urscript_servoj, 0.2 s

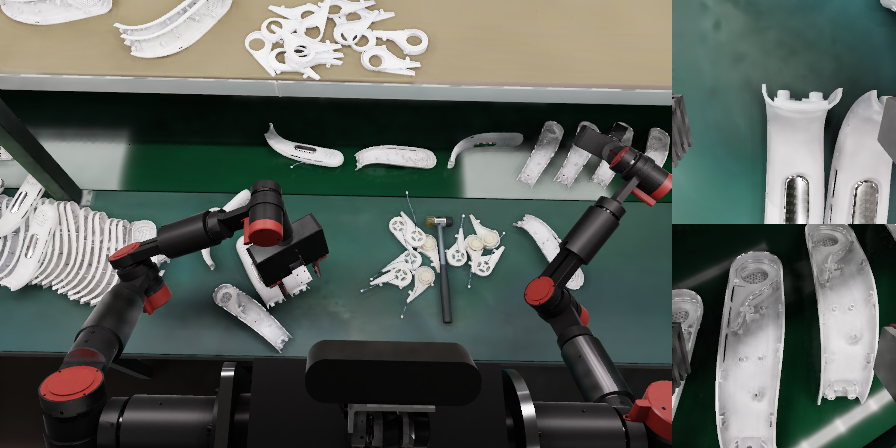R joints 146 -93 -47 -67 -32 68 -9, 633 -561 120, 56 -33 -76, -51 -86 -1, 69. L joints -133 -86 156 -104 -59 106 64, 304 118 104, -21 -16 -96, -52 85 -2, 70. Camera -23 56 1202, 38 -1 -92, 2 -100 1
servoj([2.5442, -1.6273, -0.8228, -1.1702, -0.5503, 1.1942, -0.1544]) # right
rq_move(2) # right
servoj([-2.3206, -1.4977, 2.7314, -1.8158, -1.0296, 1.8445, 1.1116]) # left
rq_move(0) # left

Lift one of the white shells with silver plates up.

rq_move(1) # right
servoj([-2.3380, -1.4975, 2.7426, -1.8056, -1.0457, 1.8554, 1.1302]) # left
